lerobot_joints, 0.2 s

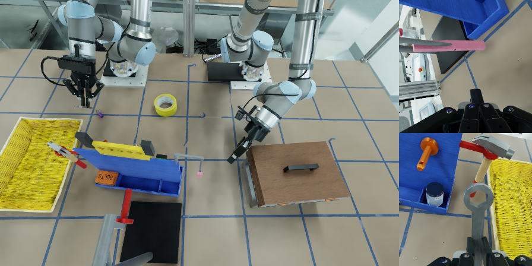R joints 65 -119 147 -158 -82 -29, 418 -380 229, 62 -14 -77, 3 -98 21, 13. L joints -81 -108 -124 -1 49 121, 616 165 177, 55 -57 -61, -55 31 -78, 0. Camera 860 13 813, -48 5 -87, 1 100 5
{"right_j1.pos": 65.2, "right_j2.pos": -119.5, "right_j3.pos": 147.1, "right_j4.pos": -157.7, "right_j5.pos": -82.3, "right_j6.pos": -28.7, "right_grip.pos": 15, "left_j1.pos": -80.8, "left_j2.pos": -108.4, "left_j3.pos": -124.0, "left_j4.pos": -1.0, "left_j5.pos": 49.3, "left_j6.pos": 121.0, "left_grip.pos": 0}

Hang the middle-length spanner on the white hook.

{"right_j1.pos": 75.8, "right_j2.pos": -108.6, "right_j3.pos": 143.2, "right_j4.pos": -167.7, "right_j5.pos": -89.4, "right_j6.pos": -18.0, "right_grip.pos": 0, "left_j1.pos": -80.8, "left_j2.pos": -108.4, "left_j3.pos": -124.0, "left_j4.pos": -1.0, "left_j5.pos": 49.3, "left_j6.pos": 121.0, "left_grip.pos": 0}
